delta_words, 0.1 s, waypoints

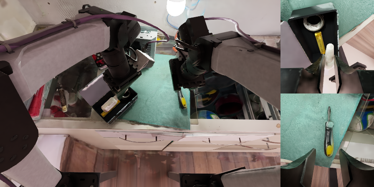R 142 491 253, -3 95 30, 99 -1 13, 46. L -82 470 221, 12 99 -9, 63 -15 -77, 18. Camera 567, -2 90 43, 100 2 0

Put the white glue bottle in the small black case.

R left 1 near 1 tipaway 0 open 1 L left 3 down 13 near 5 tipnear 4 tipleft 3 close 14
